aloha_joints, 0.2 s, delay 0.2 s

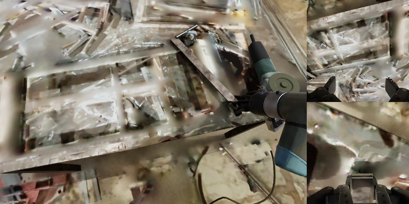R joints 72 -72 134 -171 -67 -49, 539 -231 27, 40 28 -87, -57 82 0, 35. L joints 71 -127 112 -103 -82 -14, 375 361 420, 48 1 -88, 2 100 2, 88. Camera 282 57 670, 35 2 -93, 3 -100 -1
[1.247, -2.210, 1.954, -1.804, -1.424, -0.246, 1.00, 1.259, -1.258, 2.332, -2.977, -1.178, -0.847, 0.40]

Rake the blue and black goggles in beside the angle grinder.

[1.247, -2.210, 1.954, -1.804, -1.424, -0.246, 1.00, 1.033, -1.403, 2.504, -2.905, -1.117, -1.086, 0.00]
